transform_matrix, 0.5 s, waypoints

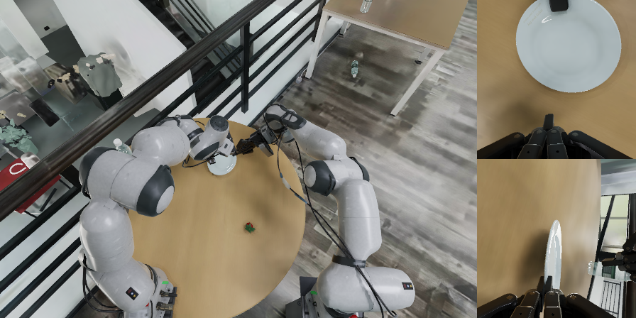R 617 58 66, -38 81 -45, -19 41 89, 5. L 559 186 121, 19 25 -95, -88 -38 -28, 0. Camera -107 -12 1194, 52 4 -85, 6 -100 -1
right matrix: -0.906 -0.190 -0.379 0.617 -0.424 0.412 0.807 0.058 0.003 0.891 -0.453 0.066; gripper: 0.005
left matrix: 0.435 -0.881 0.186 0.559 -0.888 -0.384 0.254 0.186 -0.153 -0.275 -0.949 0.121; gripper: 0.000

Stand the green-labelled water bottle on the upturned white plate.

right matrix: -0.676 -0.640 -0.366 0.581 -0.600 0.189 0.777 0.078 -0.428 0.745 -0.511 0.121; gripper: 0.000
left matrix: 0.513 -0.807 0.292 0.536 -0.856 -0.506 0.106 0.277 0.062 -0.304 -0.950 0.185
